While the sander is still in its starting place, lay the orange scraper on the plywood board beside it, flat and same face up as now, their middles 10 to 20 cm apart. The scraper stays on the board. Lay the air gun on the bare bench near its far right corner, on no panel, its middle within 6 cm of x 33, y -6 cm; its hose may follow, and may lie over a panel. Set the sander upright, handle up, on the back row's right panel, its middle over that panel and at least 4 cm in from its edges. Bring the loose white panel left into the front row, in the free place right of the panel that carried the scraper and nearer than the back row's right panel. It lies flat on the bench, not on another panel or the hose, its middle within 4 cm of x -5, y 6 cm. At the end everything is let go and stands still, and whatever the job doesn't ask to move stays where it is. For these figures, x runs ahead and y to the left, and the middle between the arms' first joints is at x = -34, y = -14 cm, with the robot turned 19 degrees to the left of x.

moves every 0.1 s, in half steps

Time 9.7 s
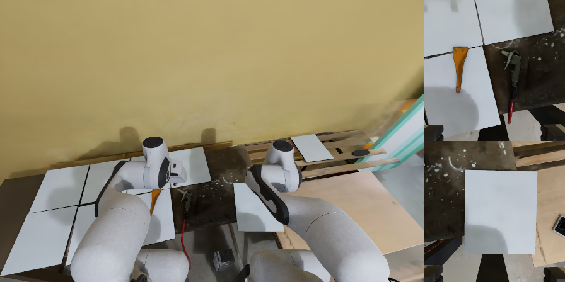C548 R569700358502600498600498501079e570612244 L454699359501600499600499500077e456611245

R490504501500500500477 L486500500500496500500
R478508503500500500478 L474500500500492500500
R452518505500500500493 L437500497500480500500
R426530505500502500510 L404500494500470500500
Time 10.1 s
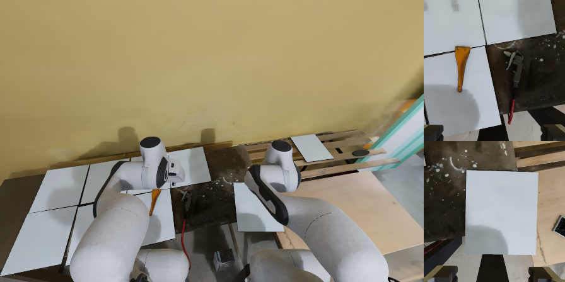C548 R567700358502600499600498502056e570612245 L450699359502600499600498505077e456611245

R390546508 L362500484500456502500
R366562510 L334500474501444504500
R342576511 L322502456499436504500
R328586512496504503500 L317502442499432504500
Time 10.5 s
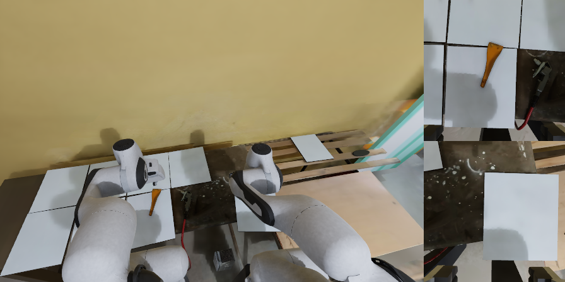C548 R549705360503600501600497501056e569610251 L427698355502600500595498531077e460611245

R320590513496504503500 L325502423498430502500
R315588518494504503500 L333502410498430502500
R313586522495506505500 L346504392498430502500
R310584524493506505500 L358502378496430503500
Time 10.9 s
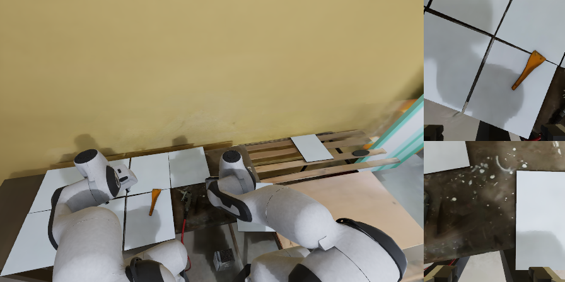C548 R523716361503600502600497501056e565606266 L402699342502600501578498562077e465612246

R308586525493506505500 L380502374497436505500
R308588525493506505500 L400500373497442505500
R308590525494504503500 L427498388498454502500
R308590525494504503500 L445496401498462502500
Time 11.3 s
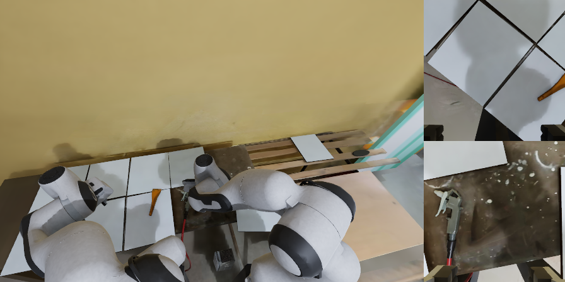C548 R496726363502600502600498499056e557607288 L386699325501600501558498581077e470612246

R308592525494504503500 L467498426498472502500
R306592525494504503500 L481498442496478501500
R306594525494504503500 L495500464496486501500
R308594527494504503500 L502502475496492501500
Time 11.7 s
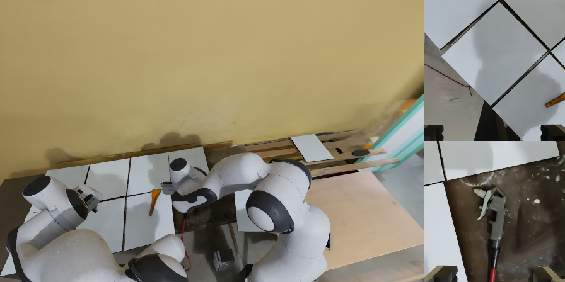C548 R469737364500600501600500498056e547616310 L381699318501600502550498587077e472613246

R316600527496504501500 L506502483496496501500
R326602528 L506502485
R344602527497504496500 L506502485
R358600525499504496500 L506502485
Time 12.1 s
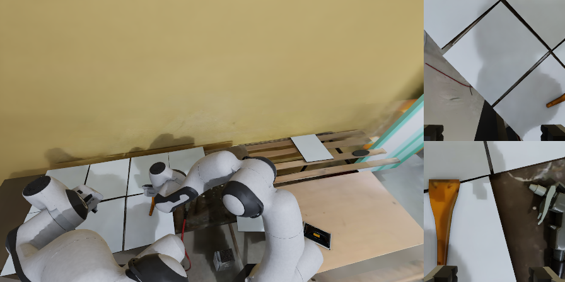C548 R444749366498600500600502497056e533631323 L381699317501600501549499587077e472613246

R378594524499504496500 L506500487
R396586524501504494500 L507500491
R416576521501502494500 L505500493
R430566521501502494500 L504502497
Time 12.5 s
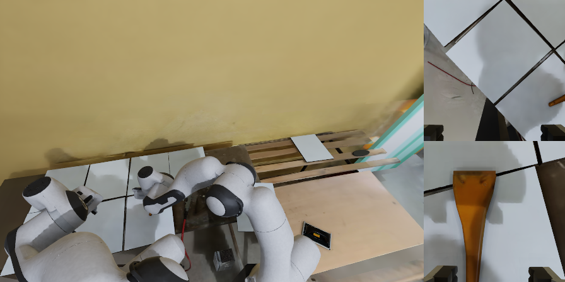C548 R430760368498600499600502496056e522644328 L382698316500600500549499587077e473614245

R448552516
R462542514
R477528511
R487520508503502495500
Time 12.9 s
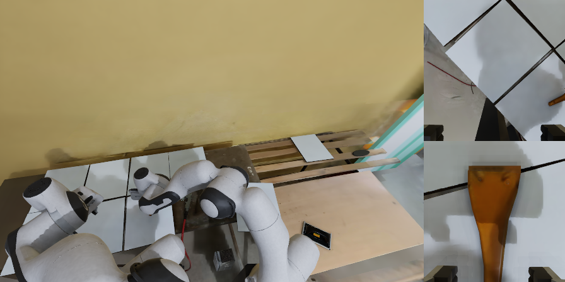C548 R424765369498600498600502496056e518651329 L382699316501600501549499587077e473614244

R495512507503502495500
R497510505503502495500
R499510504503502495500
R498510502503502495500
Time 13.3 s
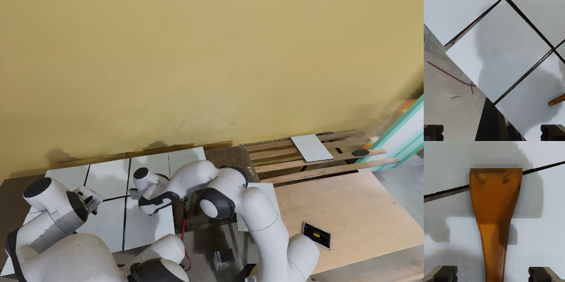C548 R424765369499600499600501496056e517652329 L382699316501600501549499587077e473614244

R498510502
R496510501
R498508500
R498504502
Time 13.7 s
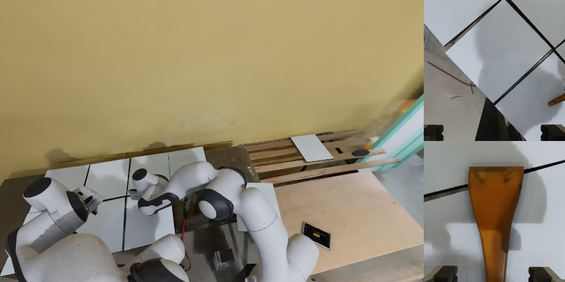C548 R424766369500600500600500495056e516653329 L382699316501600501549499587077e473614244

hold
hold
hold
hold
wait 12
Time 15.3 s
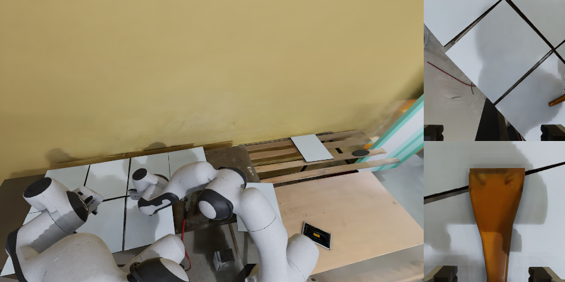C548 R424766370500600500600500495056e516654329 L382699316500600501549499587077e473614244

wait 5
R504506497
R504516499
R506524499
R504530501500498500500
R505532503
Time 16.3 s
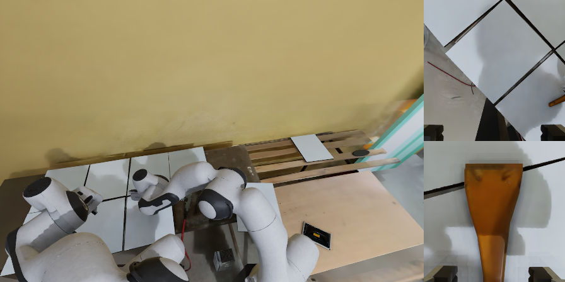C548 R425767369501600499600499495056e516654329 L382699316500600501549499587077e473614244

R501532506
R499530506
R497526507
R495522507
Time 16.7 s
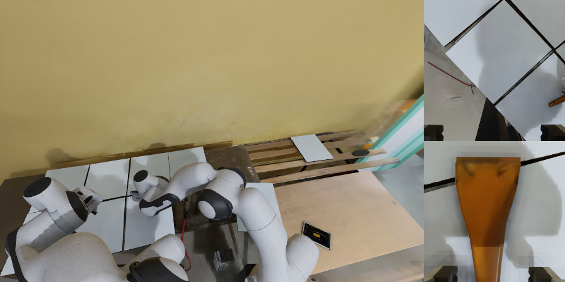C548 R426770369502600499600498495056e516655329 L382699316500600501549499587077e473614244

R493518507
R491516507
R491516507
R493516507
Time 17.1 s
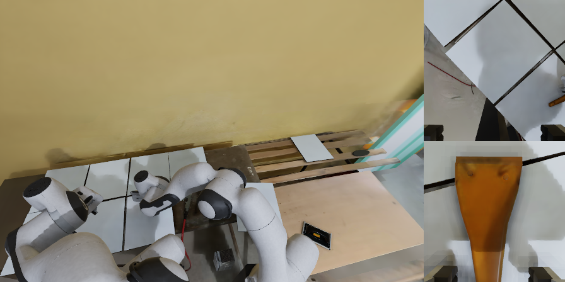C548 R425771369501600499600499496056e516655330 L382699316500600501549499587077e473614244

R493512505
R494508503
R494500503
R494500503
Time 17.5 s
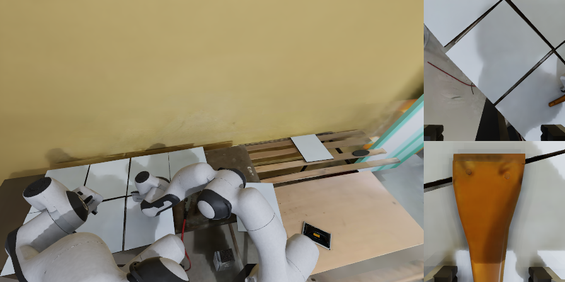C548 R425772370500600499600500496056e516656330 L382699316500600500549499587077e473614244

R494500503
R494500503
R496500503
hold
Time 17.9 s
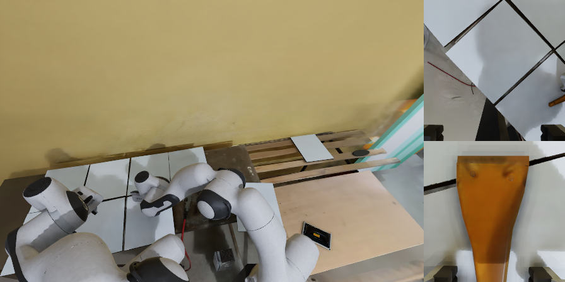C548 R425772370500600500600500496056e515656330 L382699316500600500549499587077e473614244

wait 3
R502502498
R502504498
R502508498
R502510498
R502510498500500500460
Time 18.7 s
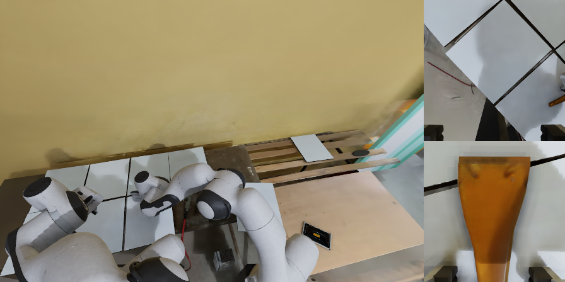C548 R424772370500600500600500496056e515657330 L382699316500600500549499587077e473614244

R502510498500500500460
R500510498500500500460
R502510498500500500466
R502510498500500500466
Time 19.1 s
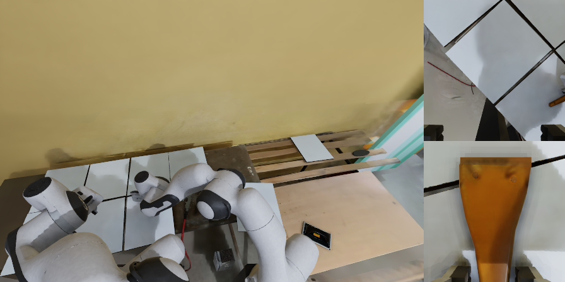C548 R424772370500600500600500496034e515656330 L382699316500600500549499587077e473614244

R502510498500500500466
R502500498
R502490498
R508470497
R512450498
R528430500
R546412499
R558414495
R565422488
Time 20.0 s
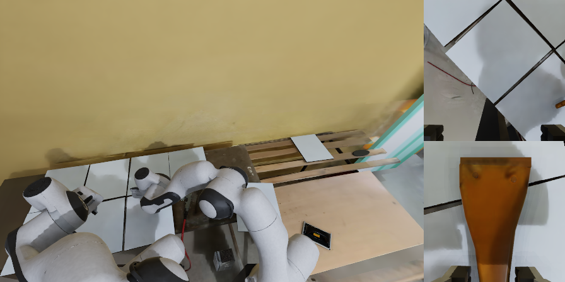C548 R426765373499600503600501497034e517652329 L382699316500600500549499587077e473614244

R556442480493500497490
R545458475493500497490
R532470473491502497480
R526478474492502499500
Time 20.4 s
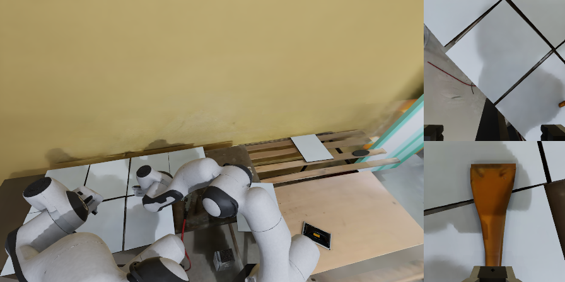C548 R429761373500600503600500497000e520648329 L382699316500600500549499587077e473614244

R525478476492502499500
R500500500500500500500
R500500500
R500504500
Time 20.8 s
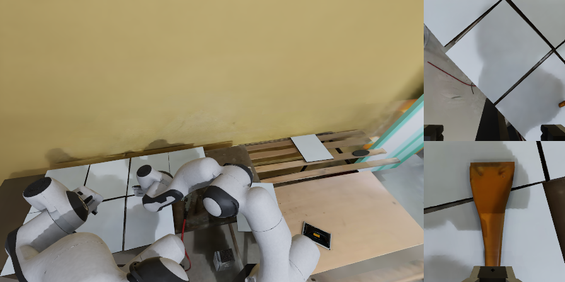C548 R429761373499600502600501497000e520647329 L382699316500600500549499587077e473614244

R500506500
R500506500
R499510506500500498540
R498516514500498498540
R498526525498496498540
R497534533496496499526
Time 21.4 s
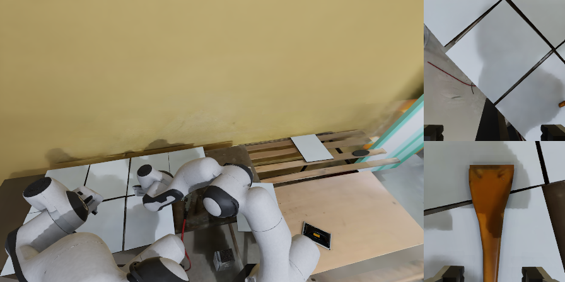C548 R430761374500600502600500498048e520648329 L382699316500600500549499587077e473614244

R495540531496498499511
R492542526494500499506
R490536516
R489528510
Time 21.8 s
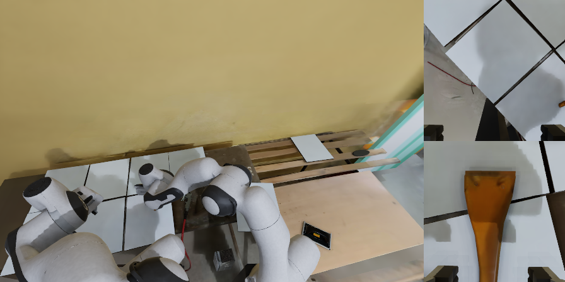C548 R430765377500600501600500499054e520651331 L382699316500600500549499587077e473614244

R491520505
R490514503
R492512503
R492512503
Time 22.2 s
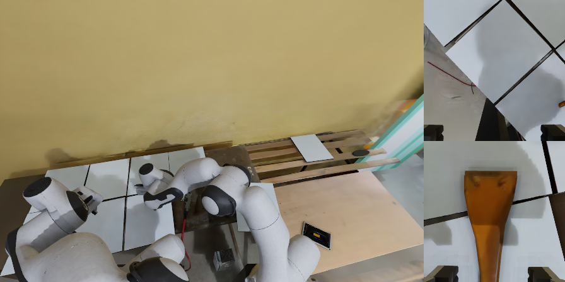C548 R430765377500600501600500499054e519652331 L382699316500600500549499587077e473614244

R492512503
R492512501
R494508499
R495504497
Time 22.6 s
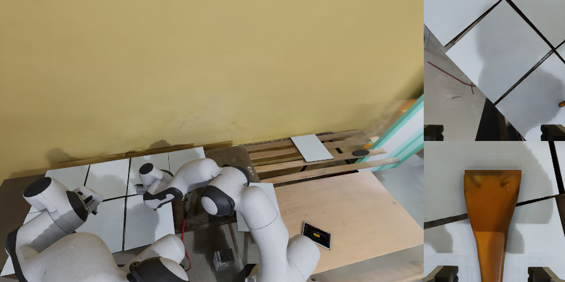C548 R429767378500600500600500499054e519654332 L382699316500600500549499587077e473614244

R497498496
R500496498
R502494500
R502496500
R504496499
R504496499
R504496499
R504496499
R504496499
R504496499
R504496499
R504496499
R504496499
R504496499
R504498499
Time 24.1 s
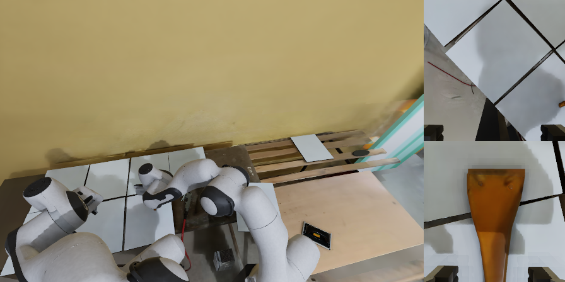C548 R429767378500600500600500499054e518654332 L382699316500600500549499587077e473614244

R504498499
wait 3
R504500497
R501500496
hold
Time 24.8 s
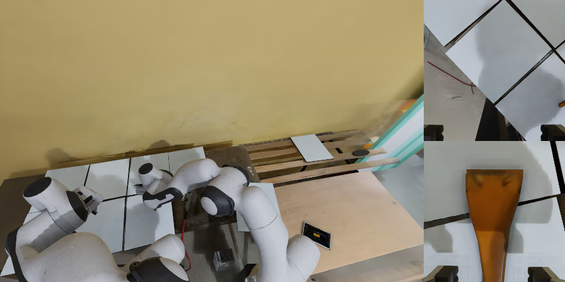C548 R429767378500600500600500499054e519654332 L382699316500600500549499587077e473614244

hold
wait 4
R498508500
R498514502
R498516502
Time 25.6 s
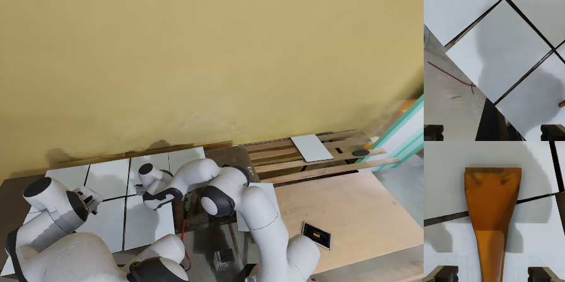C548 R429767377501600499600499499054e519654332 L382699316500600500549499587077e473614244

R496520503
R495524505
R493524507
R493526507
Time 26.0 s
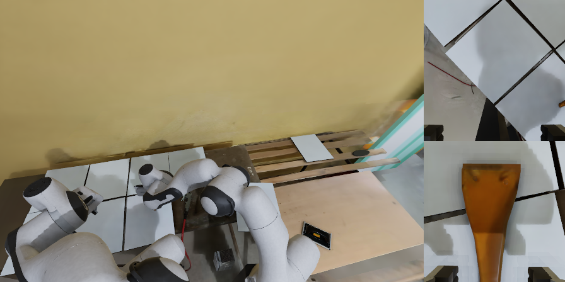C548 R430767377501600499600499499054e519654332 L382699316500600500549499587077e473614244

R491528509
R491532509
R491534509
R489534510
R490534512
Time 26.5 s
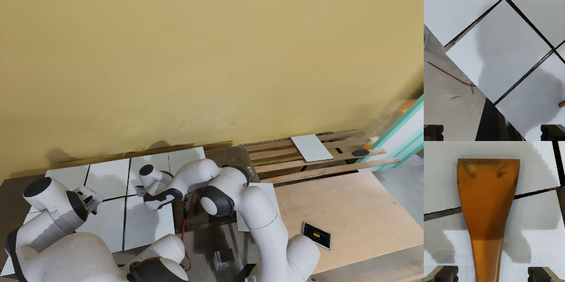C548 R430769377502600498600498499054e518654332 L382699316500600500549499587077e473614244

R488534512
R488534512
R486534512
R486536512
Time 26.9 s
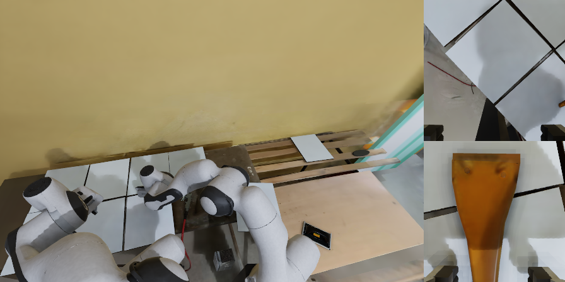C548 R431771376501600498600499499054e518655332 L382699316500600500549499587077e473614244

R486536512
R484536515
R484534515
R484536515
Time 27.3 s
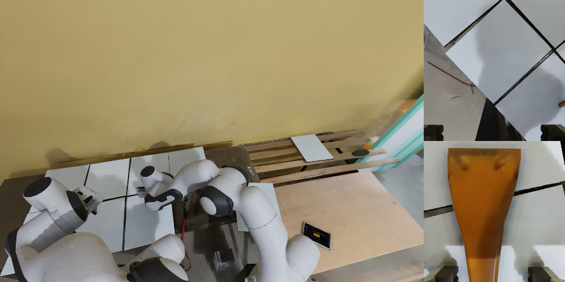C548 R431772376501600498600499499054e518656332 L382699316500600500549499587077e473614244

R484538515
R484542515
R484546515
R500500500500500500500
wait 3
R500500500500500500460
